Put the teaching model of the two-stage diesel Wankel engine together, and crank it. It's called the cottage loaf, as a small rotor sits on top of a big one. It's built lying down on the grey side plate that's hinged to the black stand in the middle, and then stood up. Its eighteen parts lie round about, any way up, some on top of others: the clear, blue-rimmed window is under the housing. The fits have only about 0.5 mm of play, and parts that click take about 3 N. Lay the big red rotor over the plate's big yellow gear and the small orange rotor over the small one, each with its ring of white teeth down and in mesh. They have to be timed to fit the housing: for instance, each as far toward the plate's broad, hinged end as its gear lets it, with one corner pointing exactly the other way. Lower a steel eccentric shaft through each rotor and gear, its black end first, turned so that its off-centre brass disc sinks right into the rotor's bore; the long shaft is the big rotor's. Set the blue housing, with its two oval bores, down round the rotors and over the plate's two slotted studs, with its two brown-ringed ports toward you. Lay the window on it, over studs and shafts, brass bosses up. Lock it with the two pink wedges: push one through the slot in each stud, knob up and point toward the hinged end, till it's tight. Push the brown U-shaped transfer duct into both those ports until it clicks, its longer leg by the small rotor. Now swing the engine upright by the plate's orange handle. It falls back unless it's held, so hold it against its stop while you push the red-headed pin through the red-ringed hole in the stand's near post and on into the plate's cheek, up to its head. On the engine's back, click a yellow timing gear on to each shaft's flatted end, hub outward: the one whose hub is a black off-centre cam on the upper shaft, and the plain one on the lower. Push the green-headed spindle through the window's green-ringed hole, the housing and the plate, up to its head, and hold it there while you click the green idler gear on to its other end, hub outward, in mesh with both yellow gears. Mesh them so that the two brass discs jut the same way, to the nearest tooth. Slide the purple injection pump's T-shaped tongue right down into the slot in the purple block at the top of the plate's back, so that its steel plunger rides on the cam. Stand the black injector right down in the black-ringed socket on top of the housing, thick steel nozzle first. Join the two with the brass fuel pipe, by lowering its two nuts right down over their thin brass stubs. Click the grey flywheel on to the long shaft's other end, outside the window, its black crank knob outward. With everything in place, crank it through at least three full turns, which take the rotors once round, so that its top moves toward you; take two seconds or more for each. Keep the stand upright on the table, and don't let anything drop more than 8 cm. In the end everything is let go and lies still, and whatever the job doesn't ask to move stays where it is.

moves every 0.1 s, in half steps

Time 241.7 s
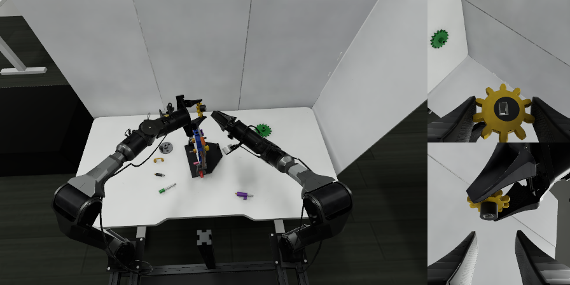C556 R492654378422481560471426439037 L481656386568529567482418554055

L503496496
hold
hold
hold
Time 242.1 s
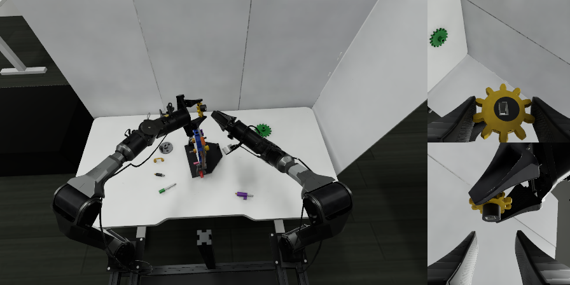C556 R493654378422481560471426439037 L481656385568529567482418554055

hold
R489500508
R476498520
R470494528497500499500
R468490529
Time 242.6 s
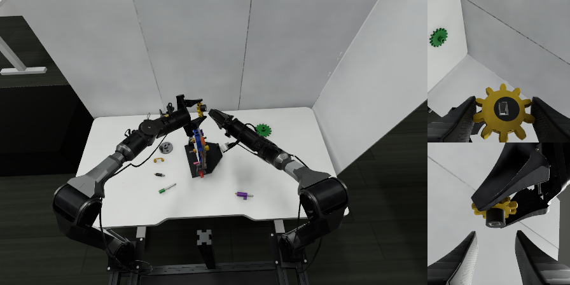C556 R490655380422482559472426440037 L481656385568529567482418554055

R476490522
R481494519
R482494517
R482494517498500501500
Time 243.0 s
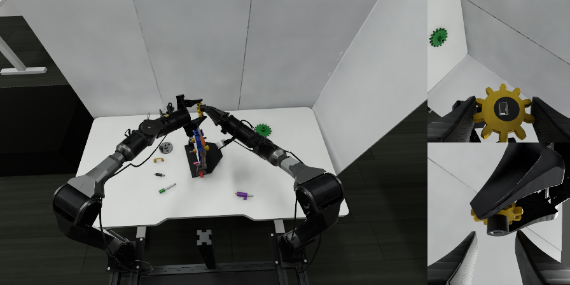C556 R487654383422482560471425440037 L481656385568529567482418554055

R483492516
R487492514
R486492512
R485492510
